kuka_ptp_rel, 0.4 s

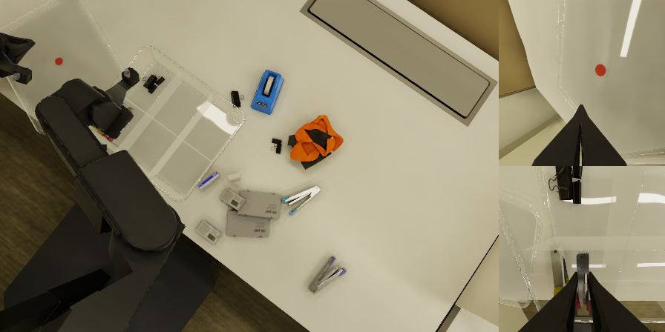R joints -56 -11 87 -64 -80 -75 63, 414 123 48, 4 0 -100, 1 -100 0, 17. L joints 7 -53 -21 92 -26 -35 -17, 431 412 53, 70 1 -71, -71 0 -70, 0. Camera 432 -232 832, 10 7 -99, 60 -80 0

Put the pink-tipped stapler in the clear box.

R: PTP_REL {A1 1.42, A2 -0.34, A3 -0.36, A4 2.04, A5 0.25, A6 1.81, A7 -1.34}
R: GRIP(2.7)
